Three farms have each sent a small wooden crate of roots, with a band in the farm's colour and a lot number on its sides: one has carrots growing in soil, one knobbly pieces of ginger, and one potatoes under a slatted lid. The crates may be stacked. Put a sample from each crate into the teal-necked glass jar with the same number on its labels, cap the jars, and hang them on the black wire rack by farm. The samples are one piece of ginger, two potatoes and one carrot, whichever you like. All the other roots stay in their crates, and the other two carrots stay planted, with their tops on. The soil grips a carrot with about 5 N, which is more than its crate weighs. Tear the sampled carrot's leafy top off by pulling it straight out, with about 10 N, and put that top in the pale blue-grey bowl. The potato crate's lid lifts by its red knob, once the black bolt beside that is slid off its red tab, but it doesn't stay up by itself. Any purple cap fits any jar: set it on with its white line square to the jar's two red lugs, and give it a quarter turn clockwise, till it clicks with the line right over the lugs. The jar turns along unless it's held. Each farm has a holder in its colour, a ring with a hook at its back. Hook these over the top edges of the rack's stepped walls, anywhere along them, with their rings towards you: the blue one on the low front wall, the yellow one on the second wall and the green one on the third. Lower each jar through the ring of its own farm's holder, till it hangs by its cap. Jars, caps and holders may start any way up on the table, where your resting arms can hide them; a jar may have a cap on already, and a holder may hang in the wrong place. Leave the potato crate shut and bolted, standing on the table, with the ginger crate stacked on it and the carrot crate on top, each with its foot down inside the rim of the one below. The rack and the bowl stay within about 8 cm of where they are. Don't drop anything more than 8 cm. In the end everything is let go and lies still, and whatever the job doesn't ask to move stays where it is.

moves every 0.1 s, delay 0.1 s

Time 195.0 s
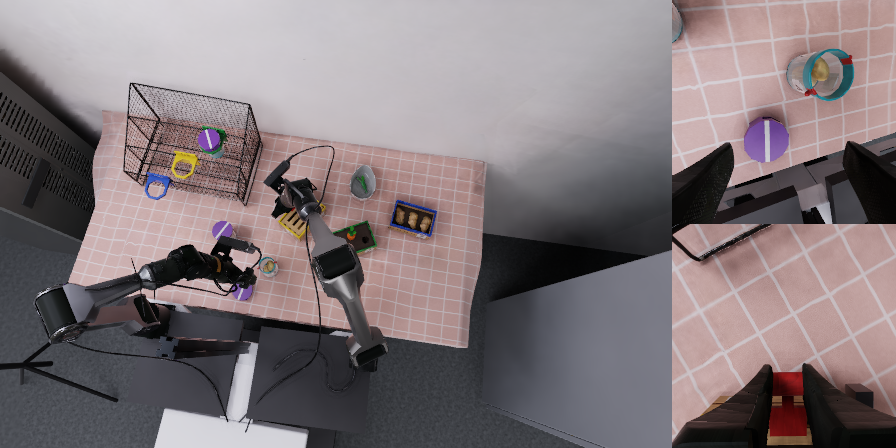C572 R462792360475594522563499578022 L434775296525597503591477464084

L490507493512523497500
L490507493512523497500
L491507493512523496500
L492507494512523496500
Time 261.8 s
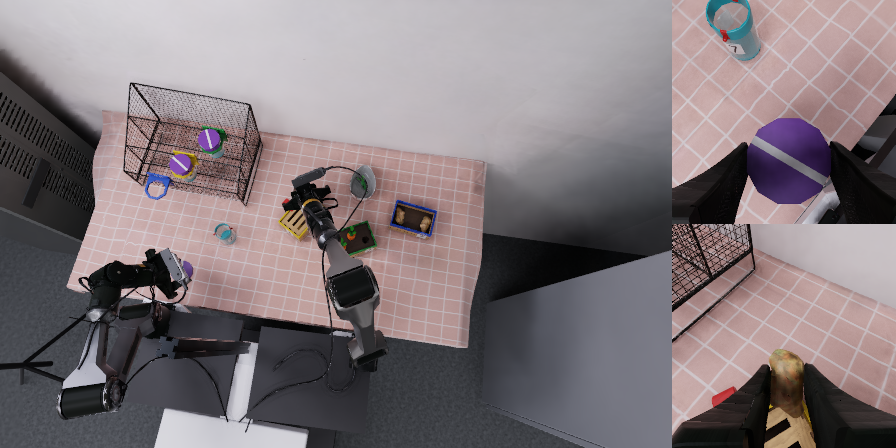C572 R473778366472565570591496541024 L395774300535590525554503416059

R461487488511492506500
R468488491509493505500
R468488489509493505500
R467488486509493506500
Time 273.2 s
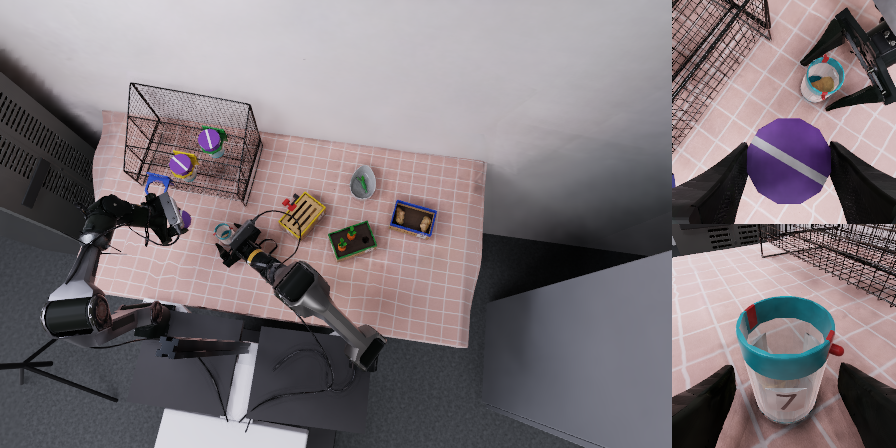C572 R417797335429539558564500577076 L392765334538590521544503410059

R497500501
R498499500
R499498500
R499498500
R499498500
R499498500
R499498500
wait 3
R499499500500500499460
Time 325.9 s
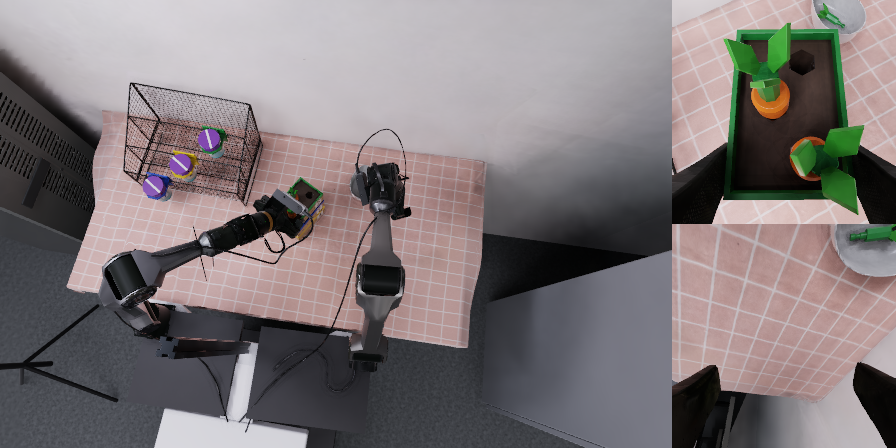C572 R547767354533593515477492597099 L469768341532582547580502440084

L503505495
L503503496
L503503496
L503503496
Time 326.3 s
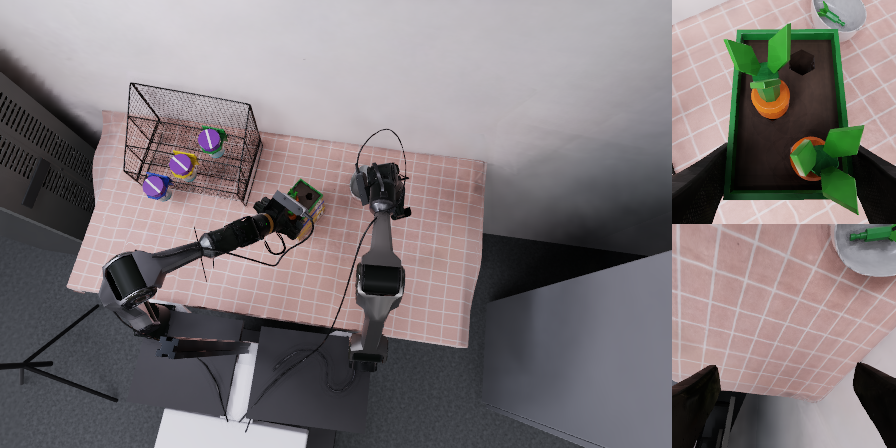C572 R547767354533593515477492597099 L469768340532582547581502441084

L503503496
L503503497
L503503497
L503503497
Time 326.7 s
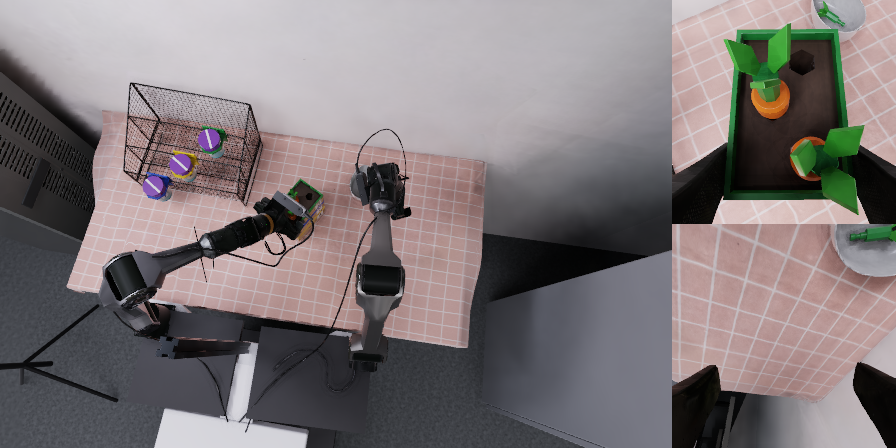C572 R547767354533593515477492597099 L469768340532582547581502441084

L502503497
L501502498
L501502499
L501502499
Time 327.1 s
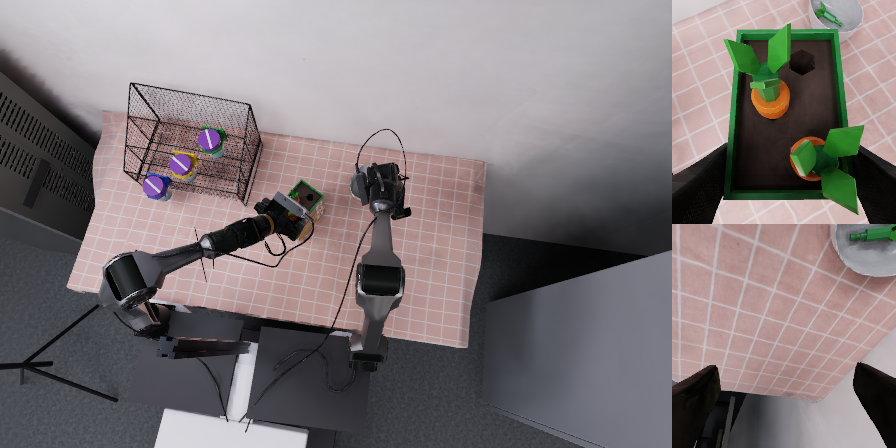C572 R547767354533593515477492597099 L469768339533582547580502441084

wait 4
L500501500500500500517
L501501499500500500517
L501501499500500500515
L498501502
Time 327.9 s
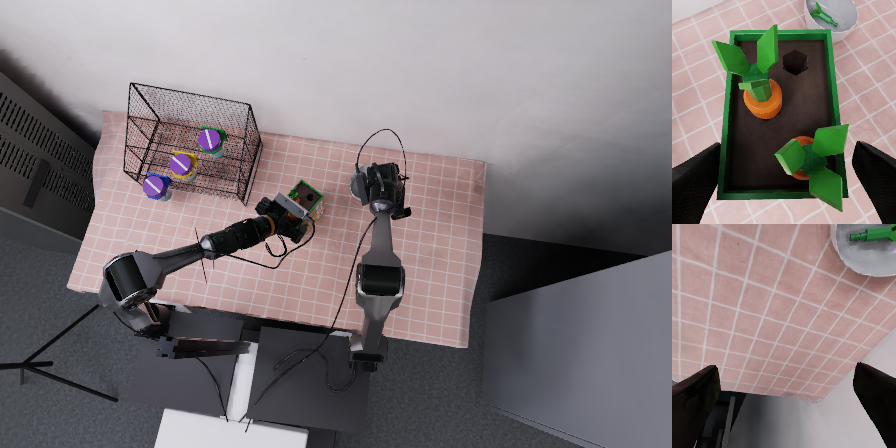C572 R547767354533593515477492597099 L471768338534582547579501439099

L496502504
L496501504
L496502503
L497502502
L498501502
L498501502
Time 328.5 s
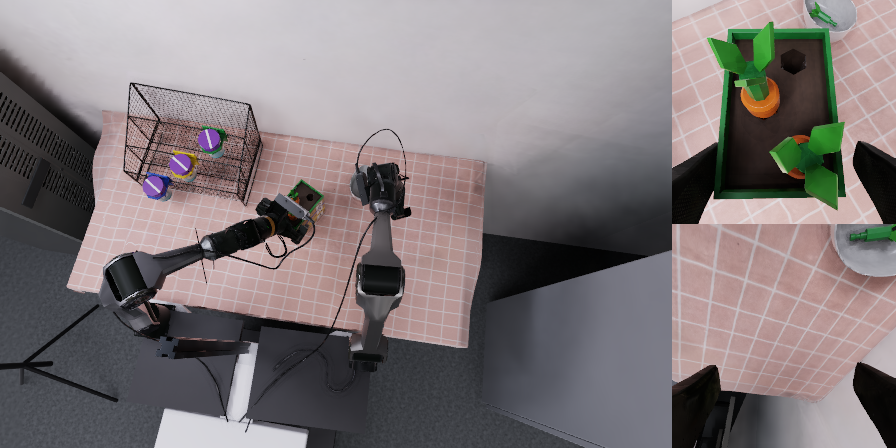C572 R547767354533593515477492597099 L470769338534582547580501440099

hold
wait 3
L494488492
L488474485
L486464483
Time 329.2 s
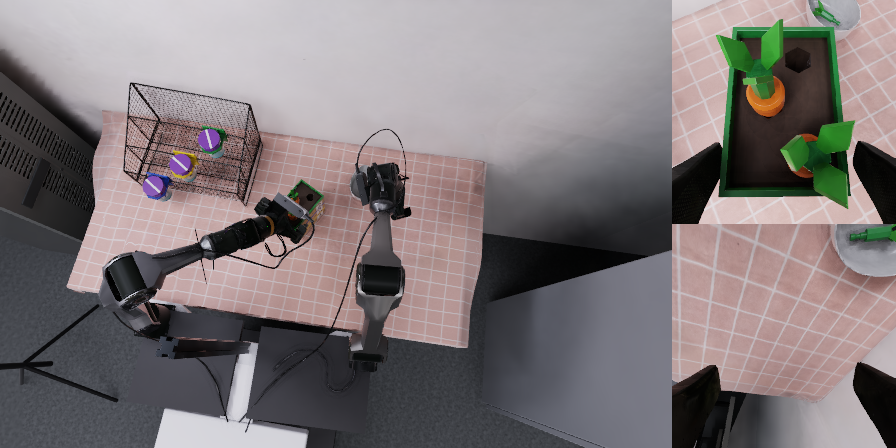C572 R547767354533593515477492597099 L468767338532582547581502441099

L490457485
L496464491
L501468497
L504477499
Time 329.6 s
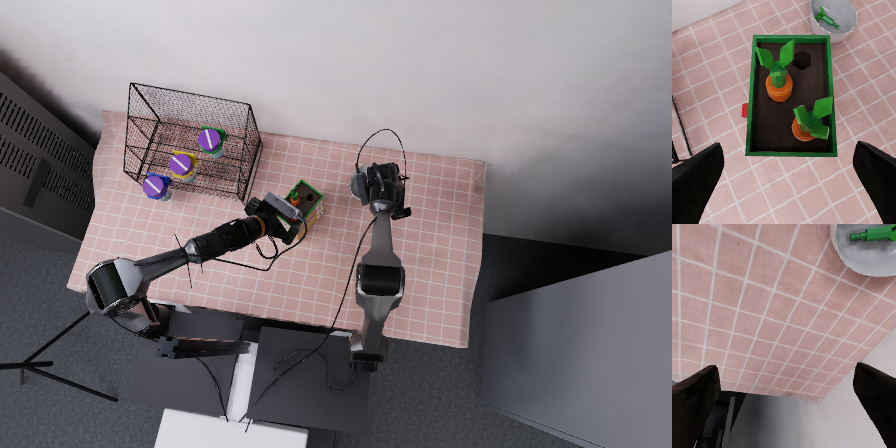C572 R547767354533593515477492597099 L465757335531583546581502442099

L503484499
L503488499
L503489499
L503489500
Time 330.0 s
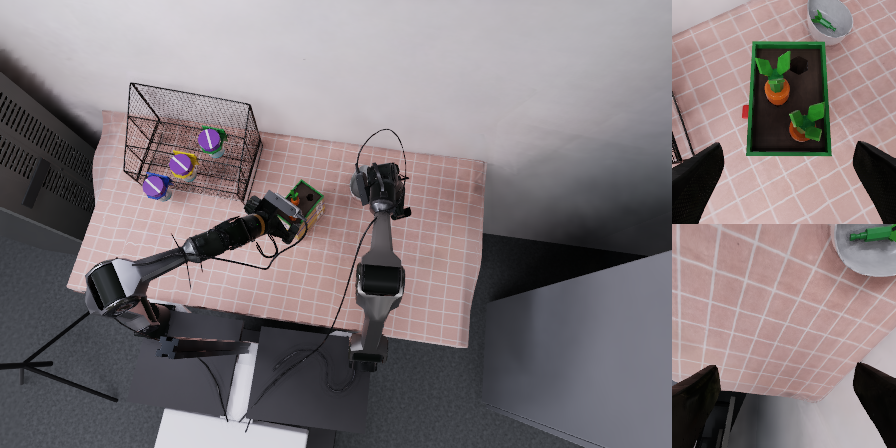C572 R547767354533593515477492597099 L465756335531583546581502441099

L503489500
L502491499
L501494499
L501497499
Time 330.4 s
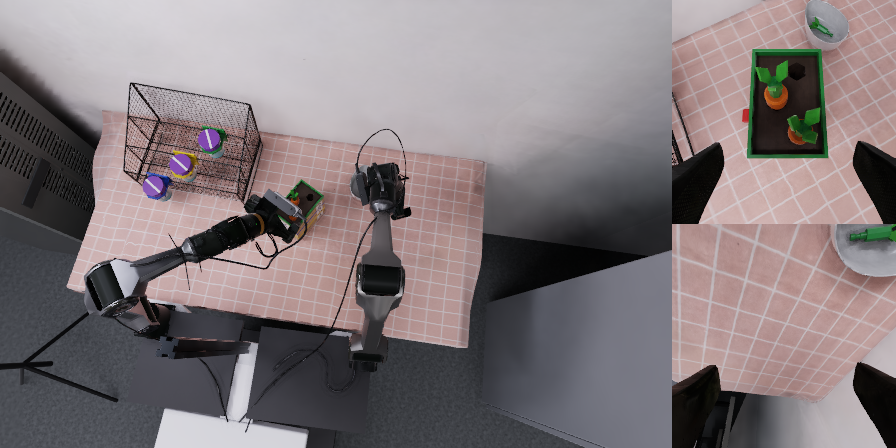C572 R547767354533593515477492597099 L466754335533582547581502441099

hold
hold
hold
hold
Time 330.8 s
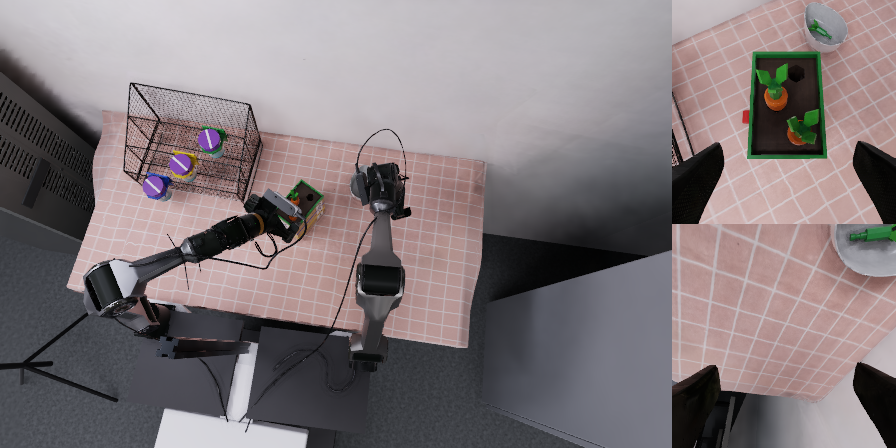C572 R547767354533593515477492597099 L466753335533582547581501441099

hold
hold
hold
hold
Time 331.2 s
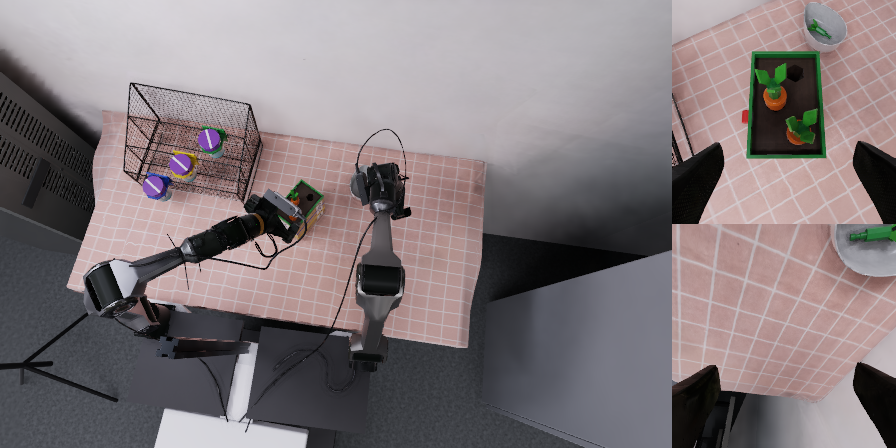C572 R547767354533593515477492597099 L466753335533582547580501441099

hold
hold
hold
hold
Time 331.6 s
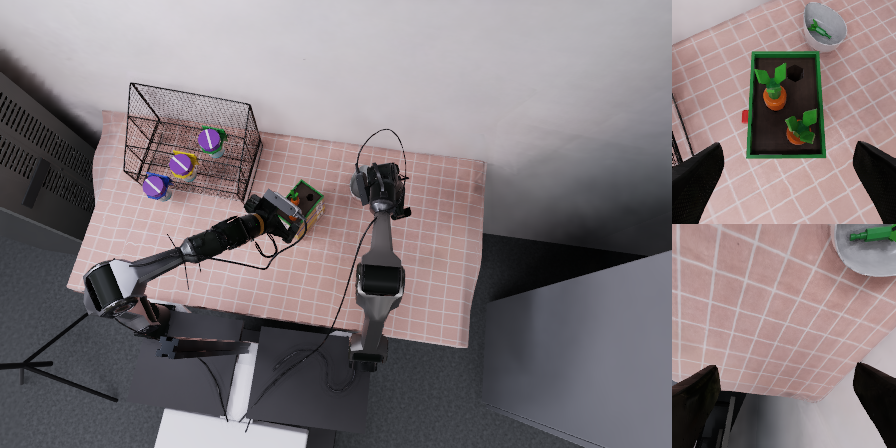C572 R547767354533593515477492597099 L466753335533582547580501441099

hold
hold
hold
hold
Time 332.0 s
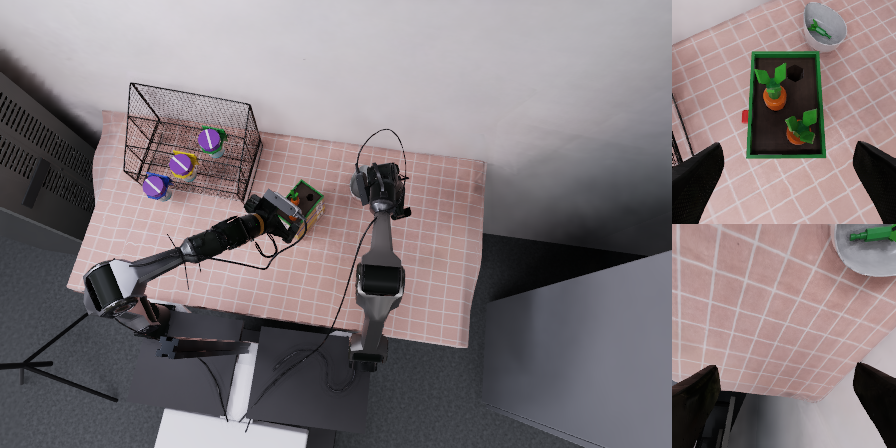C572 R547767354533593515477492597099 L466753335533582547580501441099

done
